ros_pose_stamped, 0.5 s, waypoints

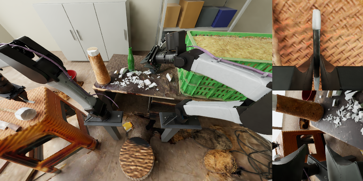R 227 -8 249, 65 64 -40, 16 -63 -76, 36. L 20 655 144, 6 40 -91, 99 -16 -1, 11. Camera -247 13 562, 65 4 -76, 4 -100 -2
right_pose: {position: {x: 0.2272, y: -0.0077, z: 0.2495}, orientation: {x: -0.831, y: 0.080, z: -0.353, w: 0.421}}
right_gripper: {position: 0.0357}
left_pose: {position: {x: 0.0196, y: 0.6553, z: 0.1443}, orientation: {x: -0.745, y: -0.635, z: -0.155, w: 0.137}}
left_gripper: {position: 0.0106}

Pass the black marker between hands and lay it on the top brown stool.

right_pose: {position: {x: 0.2274, y: -0.0081, z: 0.2491}, orientation: {x: -0.832, y: 0.083, z: -0.351, w: 0.422}}
right_gripper: {position: 0.0360}
left_pose: {position: {x: 0.0203, y: 0.6553, z: 0.1407}, orientation: {x: -0.744, y: -0.634, z: -0.156, w: 0.139}}
left_gripper: {position: 0.0282}
